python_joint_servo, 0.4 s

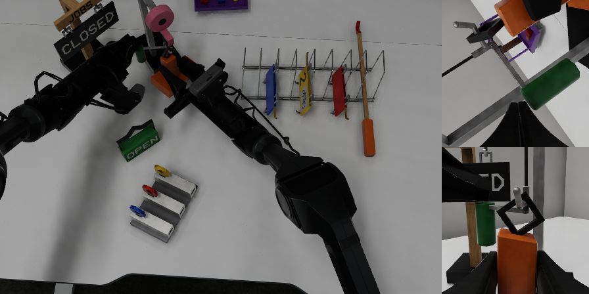R joints 28 160 -107 -28 -60 19, 545 88 112, 60 78 15, 79 -61 -2, 29. L joints -8 120 -70 34 -30 94, 552 158 169, 85 -42 -33, -4 57 -82, 0. Camera 4 -54 954, 40 3 -92, 7 -100 0
right.servo_j([0.490, 2.784, -1.875, -0.483, -1.040, 0.335])
right.gripper.move(0.029)
left.servo_j([-0.145, 2.093, -1.215, 0.595, -0.526, 1.647])
left.gripper.move(0.000)

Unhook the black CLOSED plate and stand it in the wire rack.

right.servo_j([0.491, 2.789, -1.877, -0.481, -1.047, 0.325])
right.gripper.move(0.050)
left.servo_j([-0.145, 2.090, -1.218, 0.598, -0.523, 1.645])
